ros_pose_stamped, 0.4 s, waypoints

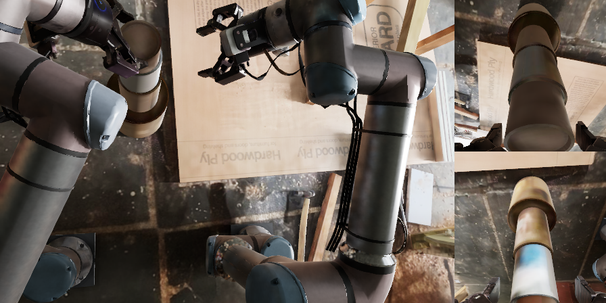R 480 -28 494, 0 64 -77, -100 0 0, 87. L 477 98 524, 15 -56 -82, 96 26 0, 88. Camera 185 97 1118, 14 -27 -95, -3 -96 27
right_pose: {position: {x: 0.4805, y: -0.0282, z: 0.4938}, orientation: {x: -0.665, y: 0.665, z: 0.239, w: 0.240}}
right_gripper: {position: 0.0870}
left_pose: {position: {x: 0.4774, y: 0.0981, z: 0.5245}, orientation: {x: 0.578, y: 0.758, z: -0.184, w: 0.240}}
left_gripper: {position: 0.0876}

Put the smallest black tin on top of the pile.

right_pose: {position: {x: 0.4804, y: -0.0283, z: 0.4939}, orientation: {x: -0.665, y: 0.665, z: 0.239, w: 0.240}}
right_gripper: {position: 0.0876}
left_pose: {position: {x: 0.4803, y: 0.1709, z: 0.5978}, orientation: {x: 0.578, y: 0.758, z: -0.184, w: 0.239}}
